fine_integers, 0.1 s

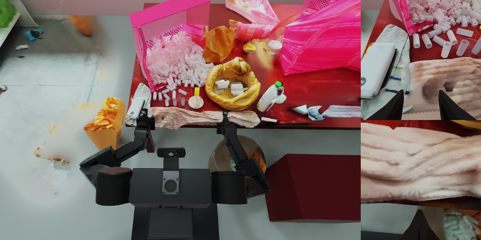R 464 -288 23, 58 5 -81, 8 -100 0, 0. L 465 160 129, 88 -8 -47, -9 -100 0, 40. Camera -144 -30 1198, 48 0 -88, 2 -100 0
46356,-28770,2257,-29654,-1202,-9553,0,46473,15968,12911,26518,-1138,15926,3998

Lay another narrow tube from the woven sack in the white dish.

46936,-28490,2548,-29684,-1195,-9550,0,46487,15970,12897,26523,-1141,15922,4046
